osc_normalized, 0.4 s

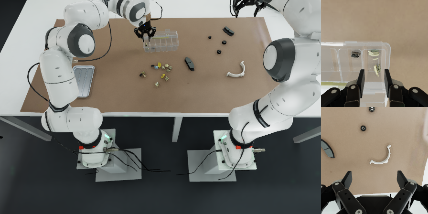R 520 -410 337, -6 -6 -100, -3 -100 6, 87. L 633 121 78, 0 0 -100, -8 100 0, 34. Camera -302 3 987, 43 2 -90, 1 -100 -2

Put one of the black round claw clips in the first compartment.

[0.000, 0.000, 0.000, 0.000, 0.000, 0.000, -1.00, -0.151, -0.038, 0.072, 0.002, -0.002, 0.328, -0.23]
